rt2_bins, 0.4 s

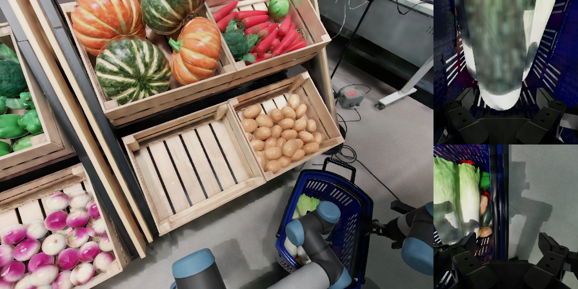R 387 -372 429, 0 0 -100, -38 -93 0, 85. L 358 -170 257, -24 -6 -97, -22 -97 11, 85. Camera 128 195 1267, 59 9 -81, 14 -99 -1

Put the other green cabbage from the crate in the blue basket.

0 128 128 128 128 128 128 0 134 129 204 128 128 128 0
